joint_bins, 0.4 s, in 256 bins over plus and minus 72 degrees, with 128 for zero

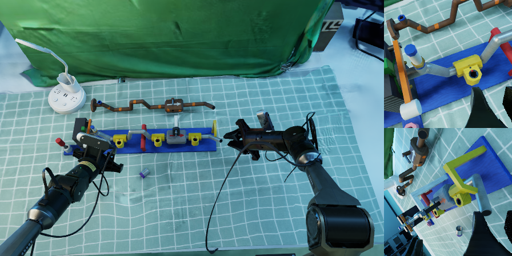R joints -2 99 -60 61 52 1, 379 -173 118, 32 67 -67, -57 -43 -70, 26. L joints -17 76 -40 -2 9 9, 352 207 124, 70 -19 -69, -34 -93 -9, 26. Camera 48 -27 902, 43 -3 -90, -3 -100 2

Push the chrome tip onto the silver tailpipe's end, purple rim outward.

128 128 128 128 128 128 68 116 144 113 119 159 148 97
